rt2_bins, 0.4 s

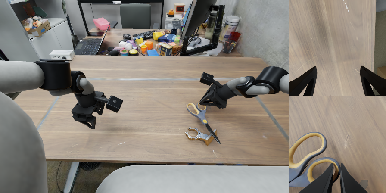R 483 -190 69, 24 52 -82, 91 -41 0, 10. L 363 239 108, -7 -4 -100, -98 17 6, 62. Base. Camera 62 60 535, 70 0 -72, 1 -100 0

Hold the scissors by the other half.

0 130 165 131 127 127 151 255 125 126 126 105 133 114 105 128 128 128
